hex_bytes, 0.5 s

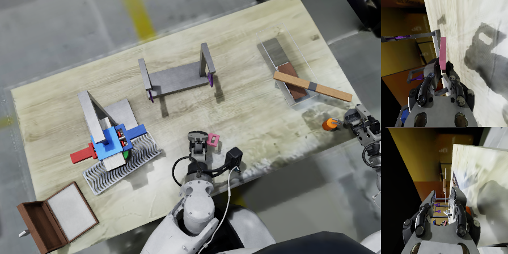R 510 834 285, -36 0 93, 0 100 0, 36. L 22 844 204, 1 41 91, 0 91 -41, 8. Camera 908, 0 96 26, 100 0 0

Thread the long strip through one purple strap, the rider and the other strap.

8018219A37E0806824B60800800800800800800FFF
